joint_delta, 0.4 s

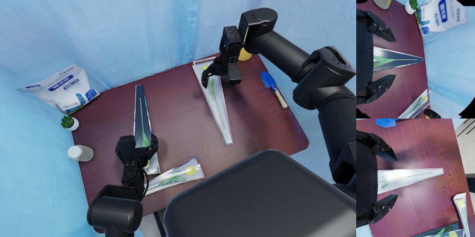R joints -59 -37 62 -51 20 -65 87, 434 -250 81, -23 9 -97, 28 96 2, 108. L joints 28 19 -12 -143 21 57 18, 352 138 91, 74 -17 -65, -21 -98 1, 108. Camera 155 40 836, 26 -10 -96, -36 -93 0

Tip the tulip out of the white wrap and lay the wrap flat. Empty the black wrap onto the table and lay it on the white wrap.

R480520515539531438484500 L471507488519526512529500
